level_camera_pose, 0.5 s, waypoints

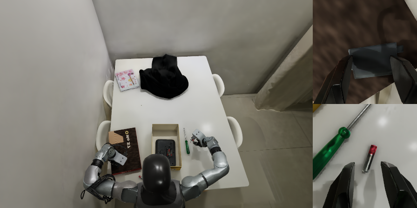R 274 1121 424, -33 87 36, 73 -1 69, 30. L -233 1118 294, 20 97 -10, -47 1 -88, 46. Camera 1164, 0 84 54, 100 -1 0
R569780356467587536573499569030 L442779324520597490453501412046

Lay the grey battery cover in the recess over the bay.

R569780356466587536573500569030 L442778323521597490453501412074
